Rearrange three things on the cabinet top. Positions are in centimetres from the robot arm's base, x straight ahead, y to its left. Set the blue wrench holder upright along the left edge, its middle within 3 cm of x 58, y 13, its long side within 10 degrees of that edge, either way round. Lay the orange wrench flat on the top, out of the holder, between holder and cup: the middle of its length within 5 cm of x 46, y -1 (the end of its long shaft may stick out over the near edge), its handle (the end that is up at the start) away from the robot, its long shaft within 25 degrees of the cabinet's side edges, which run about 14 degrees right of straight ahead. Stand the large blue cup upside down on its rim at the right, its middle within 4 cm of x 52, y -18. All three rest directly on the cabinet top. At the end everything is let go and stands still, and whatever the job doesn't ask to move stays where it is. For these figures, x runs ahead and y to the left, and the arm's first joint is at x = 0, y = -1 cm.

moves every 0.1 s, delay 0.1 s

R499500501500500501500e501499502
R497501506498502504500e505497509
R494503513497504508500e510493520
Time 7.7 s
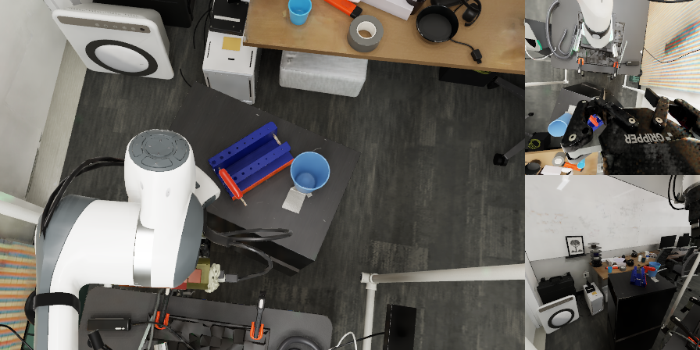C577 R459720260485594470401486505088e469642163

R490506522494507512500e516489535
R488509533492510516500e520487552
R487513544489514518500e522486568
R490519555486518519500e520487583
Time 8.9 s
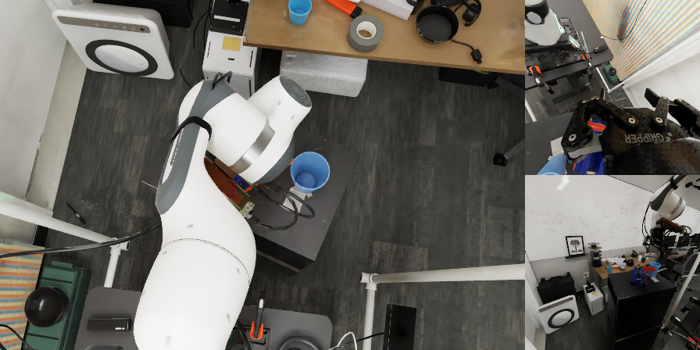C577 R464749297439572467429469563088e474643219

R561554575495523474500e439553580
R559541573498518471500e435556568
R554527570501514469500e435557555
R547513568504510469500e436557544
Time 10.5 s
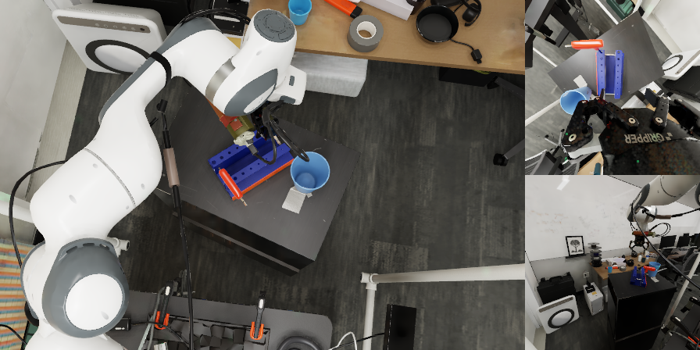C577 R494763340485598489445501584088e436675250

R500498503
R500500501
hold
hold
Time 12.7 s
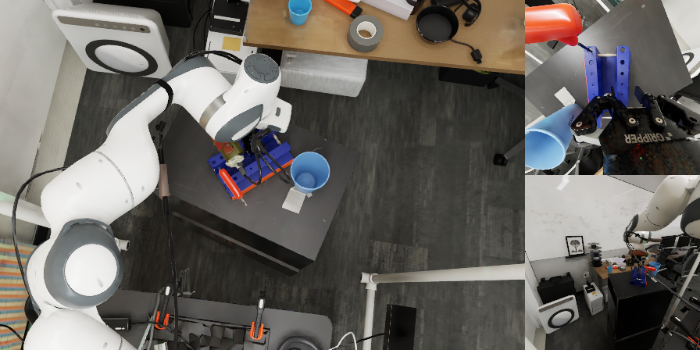C577 R488797337485598489447502585050e431690255

R501514497502497500486
R501508498503497500486
R501505499503497500489
R501504499503498500500
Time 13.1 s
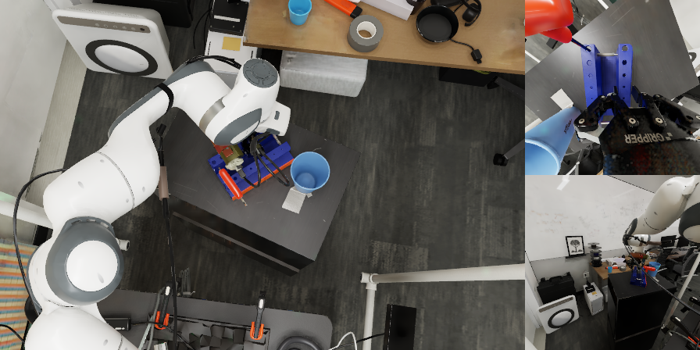C577 R488801337485598488447502585037e430691256

R501504498502498500500
R501504497502498500500
R500503497
R499501498
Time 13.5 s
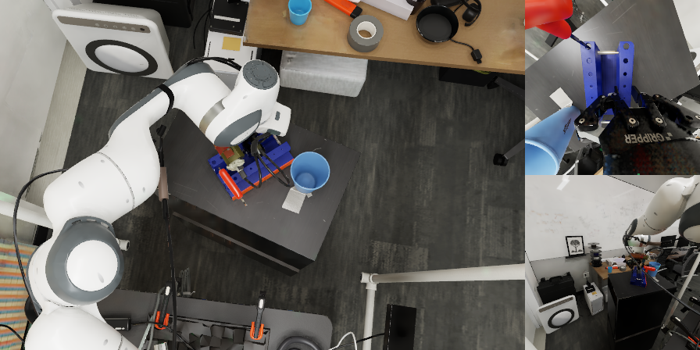C577 R489802337486598489446502584036e430692256

R497498499
R496496500
R496496500
R497496500501500501464
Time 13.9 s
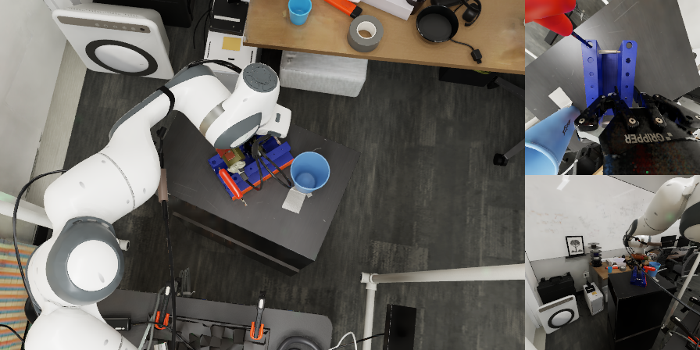C577 R489802337486599490446501584036e430691255

R499498499500500501464
R500500499500500500468
R500501499499500500476
R500501499499500500476
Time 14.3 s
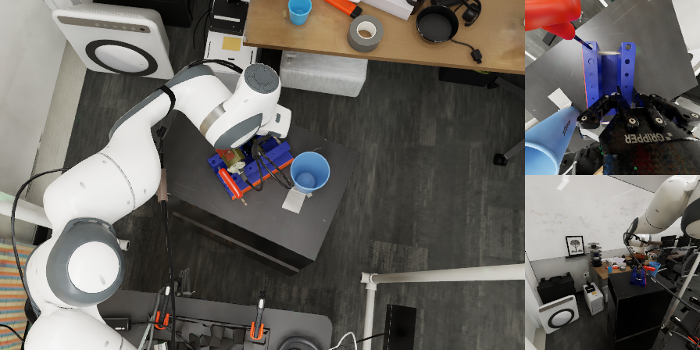C577 R488801337485598491446499584025e431690255

R500501499499500500476
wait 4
R500496499
R500491499
R500486499
R500481499
R500481499
R500481499
R500482499
R501483499
R501485500
R501489500
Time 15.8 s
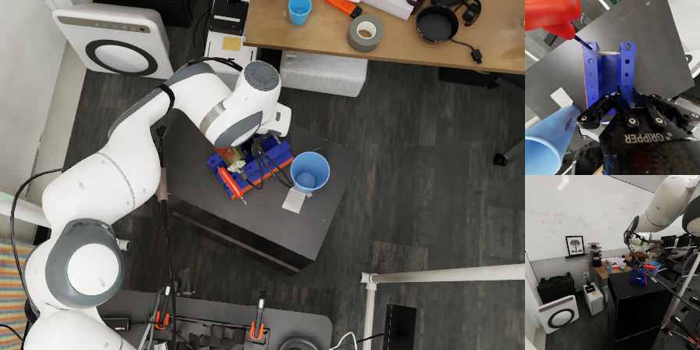C577 R488799337485598490445500584025e431688255

R500495500
hold
R500502499
R500503499
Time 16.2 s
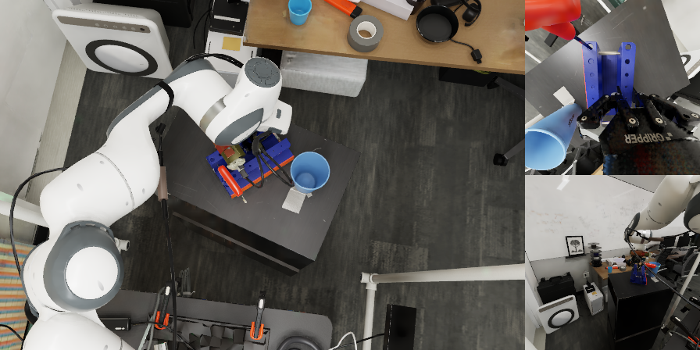C577 R488796337484598490446500584025e431687254

R501503499
R501503500
R502502500
R502502501
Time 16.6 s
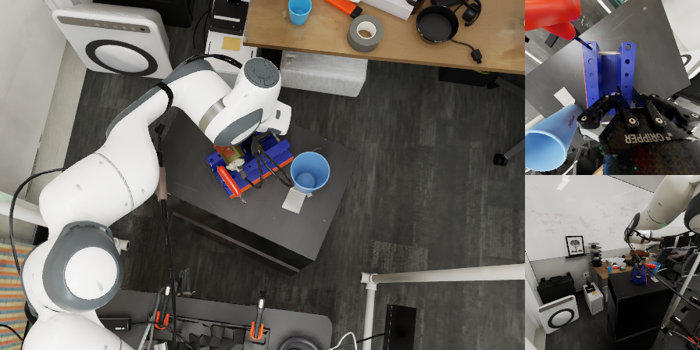C577 R488796336484598490446500584025e430687254

R502502501
R501502501
R501502501
R492502502500495499490
R482502503500491499490
R467501504501484499490
R457501505501479499490
R466501505501483499490
R466501506501482500490
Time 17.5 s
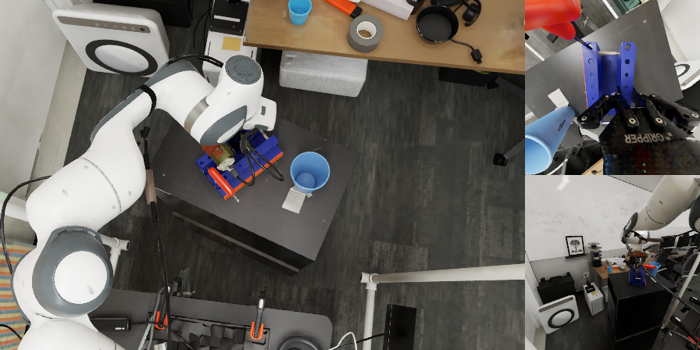C577 R479797336486598488436501577025e427687251

R466501507501480500490
R477500507502483500490
R472500508502482500490
R468499508502481500490
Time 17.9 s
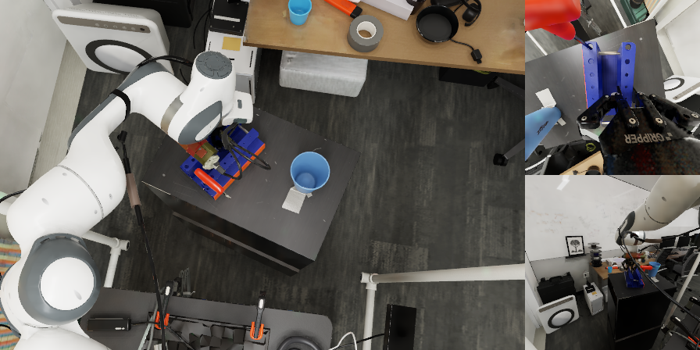C577 R468797336489598485425501566025e423687248

R474499508502483500490
R472499508502484501490
R475500508502484501490
R477500508502485501490
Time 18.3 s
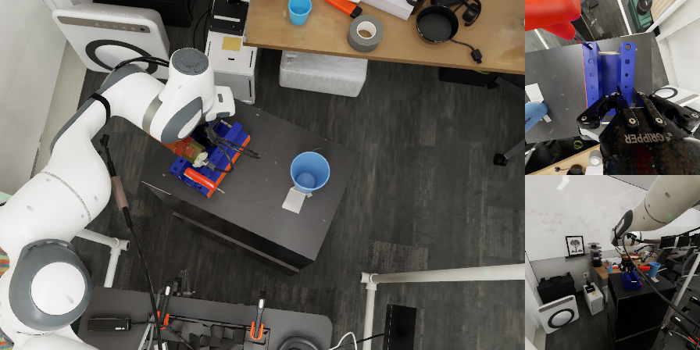C577 R460797337491598484416501555025e420687246

R480499508502487501490
R484502507502489501490
R489505507501491500490
R493508507501493500490
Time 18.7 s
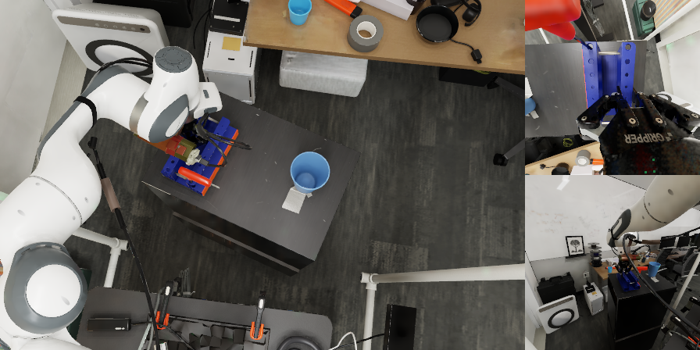C577 R453797337492598483411501546025e418688244

R495509507501494500490
R496509508502494500490
R498510508502495500490
R500510508502496500490
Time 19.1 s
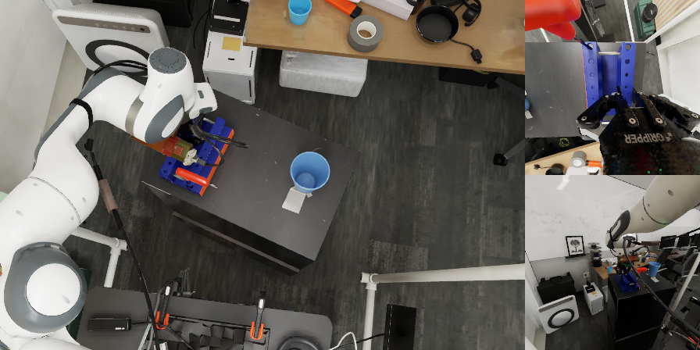C577 R451799337493598482410501543025e418688244

R501508508502496500521
R501506508502497501521
R501504509502497501521
R501504508502497501513
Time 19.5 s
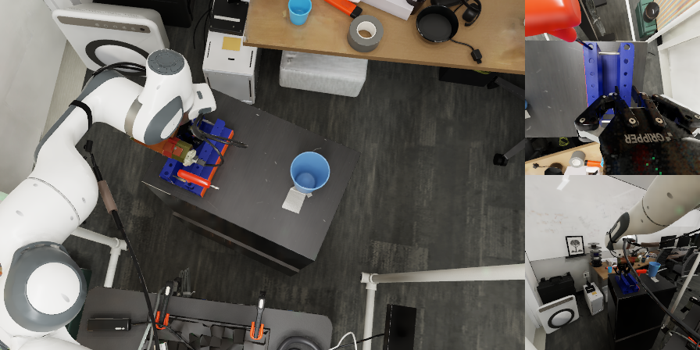C577 R451800337494598483409502542038e418689244

R501505507501497501500
R501506506501497501500
R501506505
R501507503
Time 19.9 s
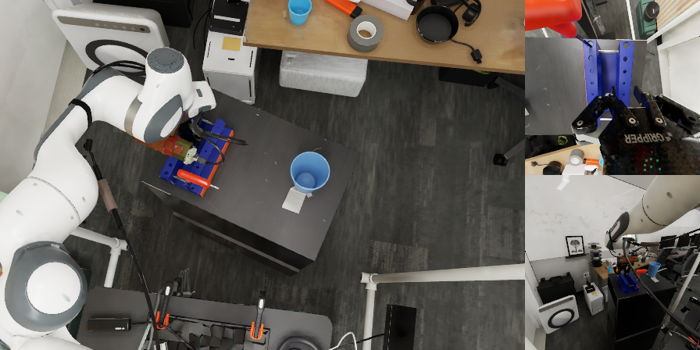C577 R451800338494598483409501541046e418689245

R500506502
R499504501
R499502501
hold
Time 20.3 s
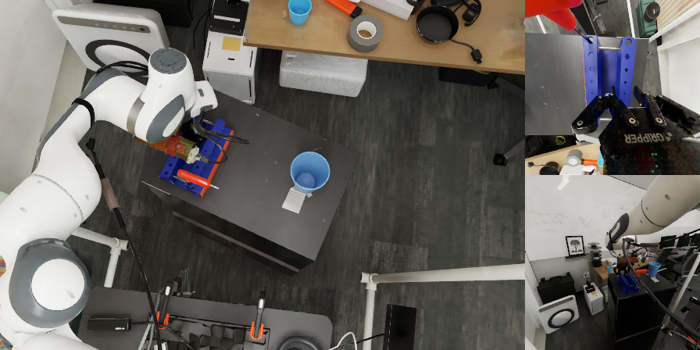C577 R452801339493598483408500539046e419689246

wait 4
R500488500501501500500
R499476500502501499500
R499454500504501499500
R498435498505500498500
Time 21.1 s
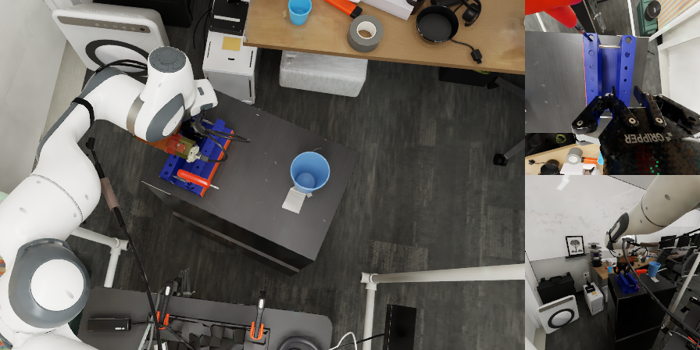C577 R452799340494599485408501539046e418688245

R496422489507501498500
R495416479508501498500
R495425461512502497500
R496437447515502496500
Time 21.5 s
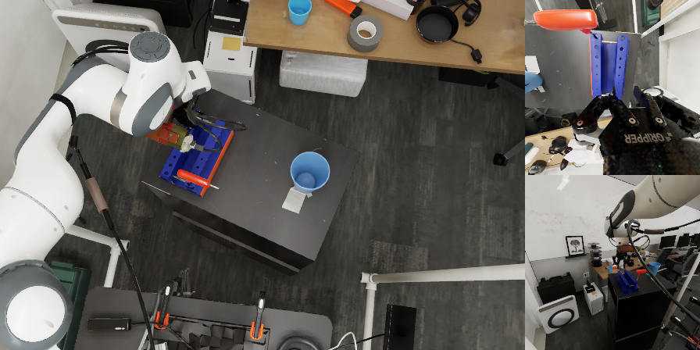C577 R453778344500600496407501537046e415681236

R497461436518502494500
R499480429518501493500
R501496438514501495500
R504501441515501495500
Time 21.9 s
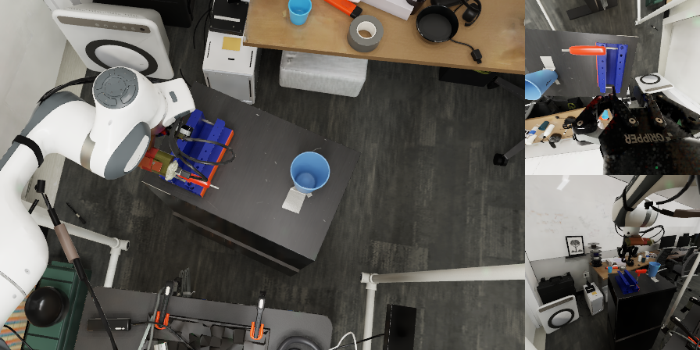C577 R451763332507599515408501538046e409671213

R508500444517500495500
R510498454514500496500
R511496451515500494500
R511494450518500493500
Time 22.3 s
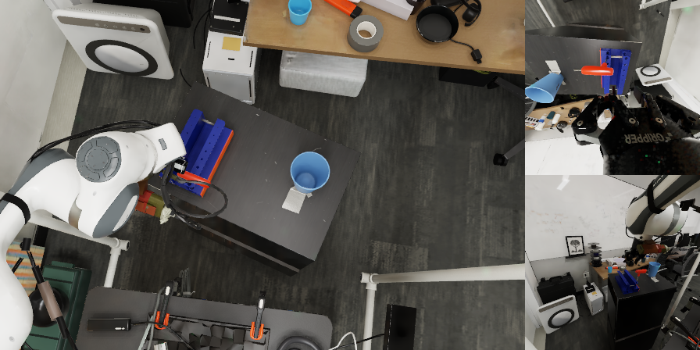C577 R451763320512595530408499538046e406670192

R511494457515500493500
R511497455517500492500
R512499455520500491500
R513509460523500489500
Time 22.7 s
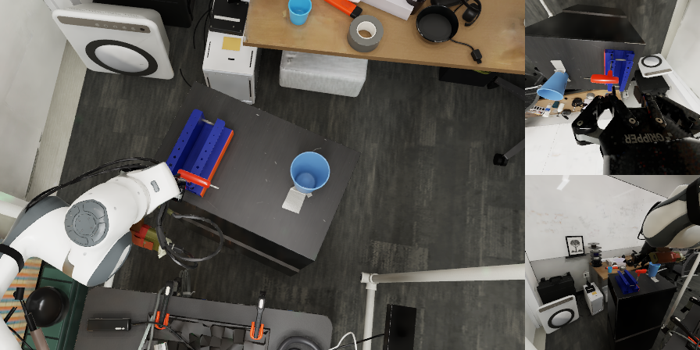C577 R451762309517587546407498538046e405674174

R514519463524500488500
R515525474521501488500
R516524485517501489500
R515519495514501490500
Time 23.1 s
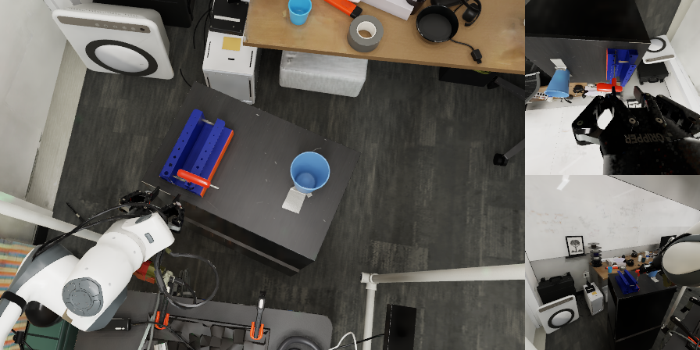C577 R451769299523573564407497537046e404683160

R513513502512500492500
R510507506510500494500
R508504507509500495500
R507503507508500496500e493531498
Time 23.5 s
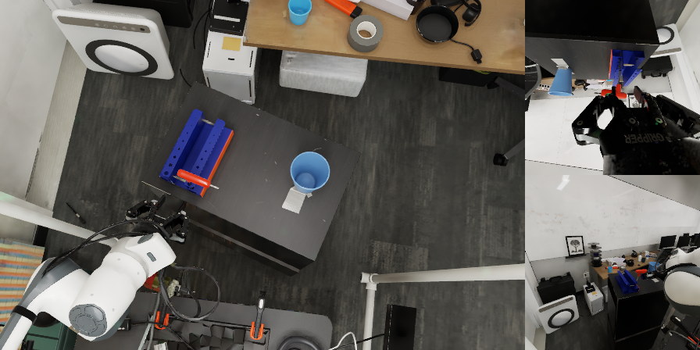C577 R453775298528565571407499537046e400699155

R506504505507500496500e495526500
R506504505506500496500
R505504504506500497500
R505503504506500497500
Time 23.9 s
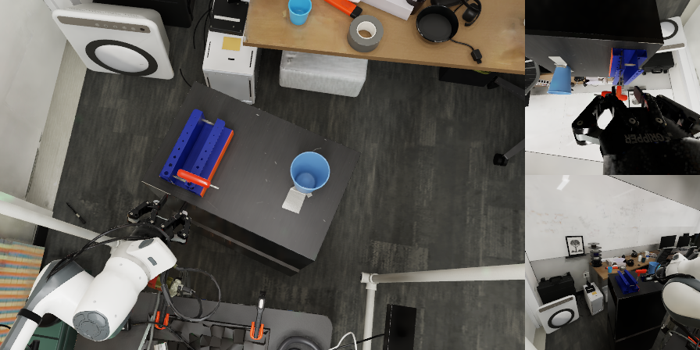C577 R453778298529560574407499537046e399707153

R505499503505500497500
R505496503503500498500
R504494502
R503494501
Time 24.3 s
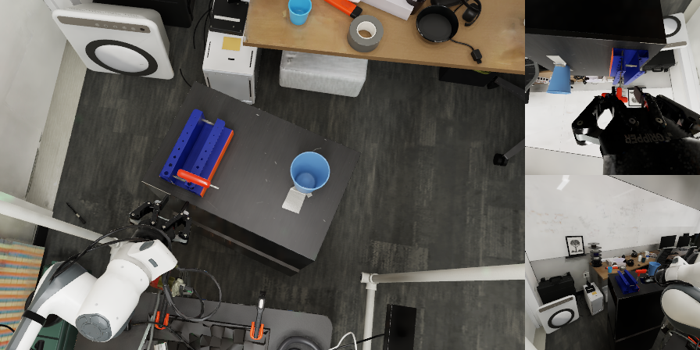C577 R454779299530557576407500536046e399712153

R503495501
R503495501
R502496501
R502497501
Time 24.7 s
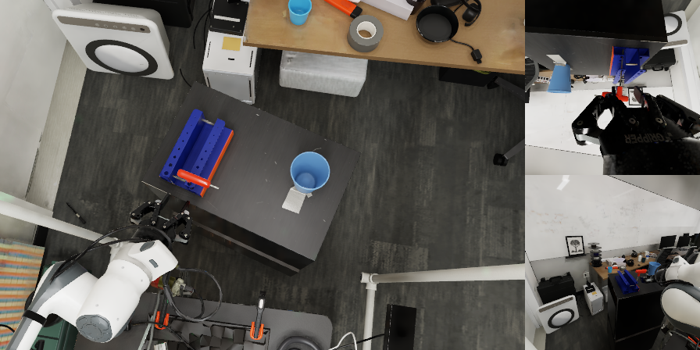C577 R454779299530557577407500537046e399713153

R501498501
hold
hold
hold
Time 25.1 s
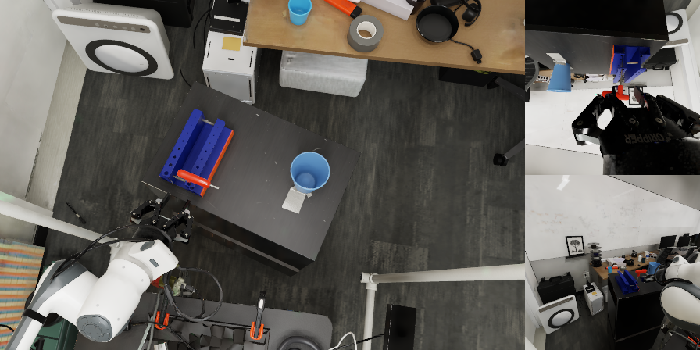C577 R455778300530556577407500537046e398713153

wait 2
R503510506
R506518514
R511523527500501500500
R516525538e483544541
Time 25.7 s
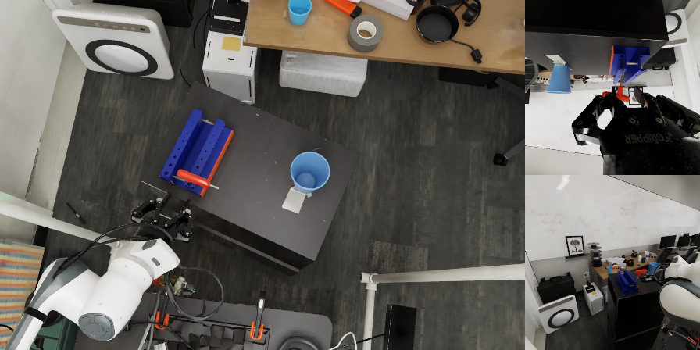C577 R455779301530557577407499537046e397714155

R517518539e483538543
R516512535
R510508526
R503503518
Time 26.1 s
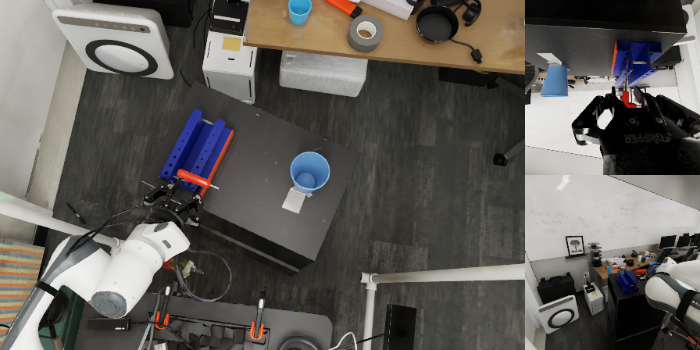C577 R460784310532556576408499539046e393721165

R497502510500498500478e497501510
R495502505500498500478e498498505
R496502503499498500482
R497502501499499500491
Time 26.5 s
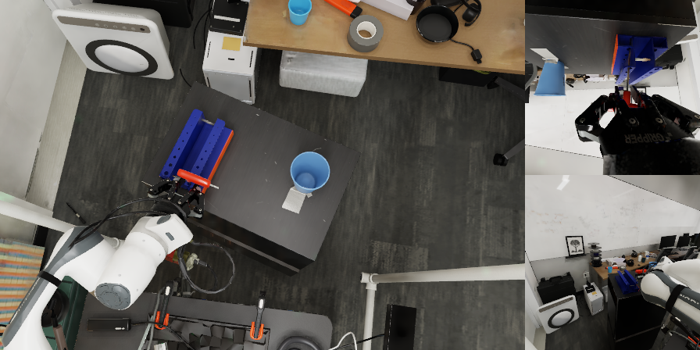C577 R461784313532555577408500538029e392723169

R498503500
R498503500
R498503500
R498503499
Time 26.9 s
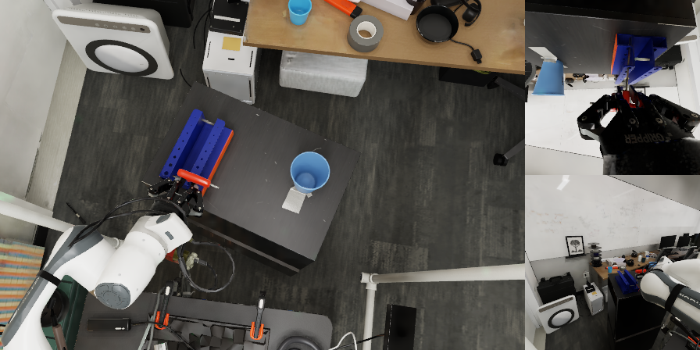C577 R461784314532555577407501537024e392723170

R499502499
R499502499
R500502498
R500501499500500501476
R500501499500500501476
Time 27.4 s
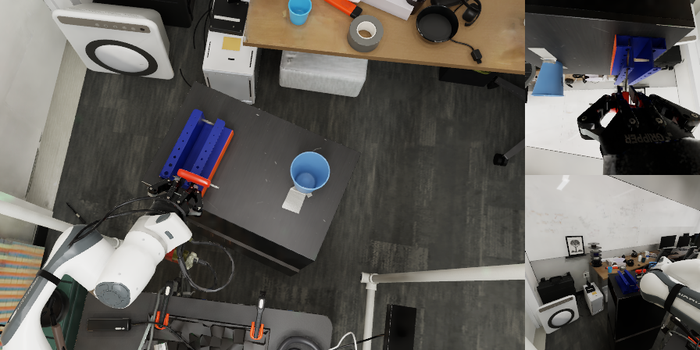C577 R460784314531556577407500537023e392723170

R500500499500500500479
R501500499500500500484
R500500499500500500484
R500500499500500500484
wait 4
R500488499
R500475499
R501456499
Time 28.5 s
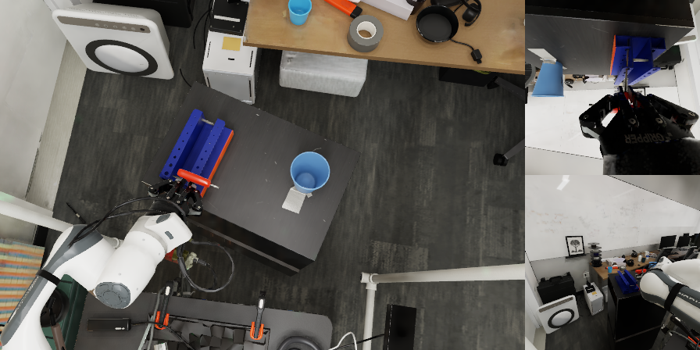C577 R460784314531556577407500538016e392722170

R500442498e504442497
R500439495e507435495
R500443492
R499463491
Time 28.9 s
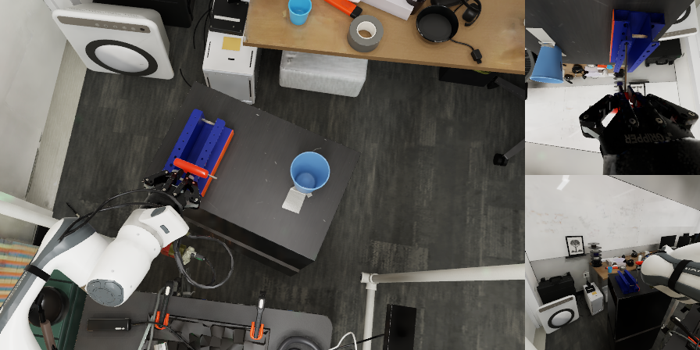C577 R461768316531554578407499538015e392712170

R497481491
R496494492
R495497494
R495495496500499497490
